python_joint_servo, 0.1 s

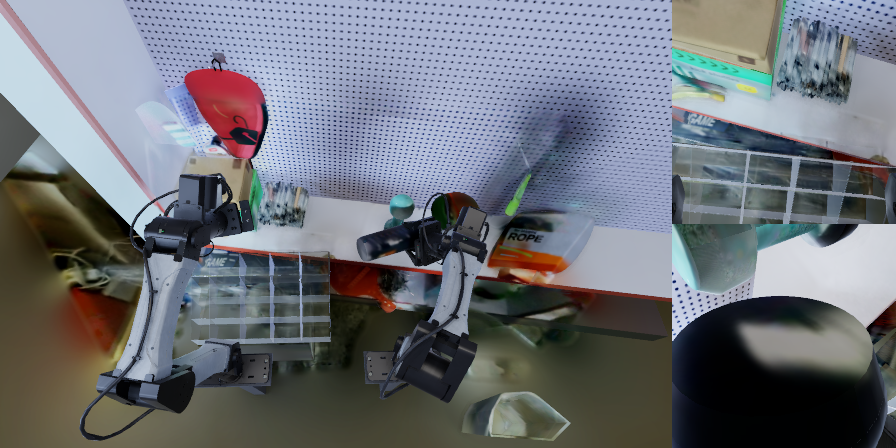R joints -27 69 56 -49 -44 55, 292 -246 532, 61 48 -63, -67 -12 -73, 69. L joints -10 67 86 -69 -6 -16, 285 202 651, 65 -1 -76, 11 -99 11, 97. Camera -155 -42 1314, 53 -1 -85, -2 -100 0
right.servo_j([-0.471, 1.210, 0.977, -0.864, -0.774, 0.955])
right.gripper.move(0.069)
left.servo_j([-0.166, 1.169, 1.499, -1.197, -0.099, -0.277])
left.gripper.move(0.097)

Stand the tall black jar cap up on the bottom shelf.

right.servo_j([-0.518, 1.139, 0.898, -0.777, -0.668, 0.805])
right.gripper.move(0.029)
left.servo_j([0.036, 1.248, 1.612, -1.355, 0.022, -0.004])
left.gripper.move(0.098)
